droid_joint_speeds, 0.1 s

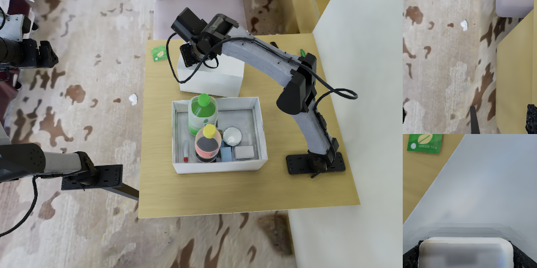R joints 53 132 134 -65 18 30, 368 7 171, 50 16 -85, 31 -95 0, 58. L joints 13 76 98 -84 6 10, 274 446 303, 47 0 -88, 1 -100 0, 94. Camera -178 9 841, 35 -1 -94, -6 -100 -1

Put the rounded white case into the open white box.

[0.05, -0.81, -0.87, 0.01, 0.02, 0.06, 0.54, 0.00, 0.00, 0.00, 0.00, 0.00, 0.00, 0.00]
